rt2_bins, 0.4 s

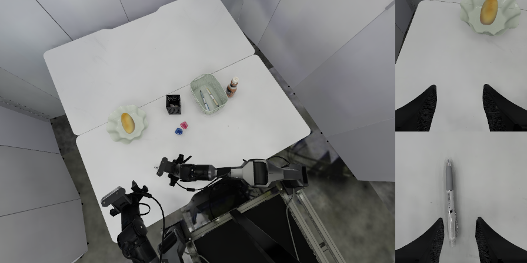R 271 195 73, 24 29 -93, 74 -67 -2, 34. L 265 367 221, 64 12 -76, 19 -98 0, 50. Camera 204 111 924, 21 -12 -97, -43 -90 2

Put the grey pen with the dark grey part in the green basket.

0 123 133 127 127 129 133 166 128 128 128 128 128 128 126
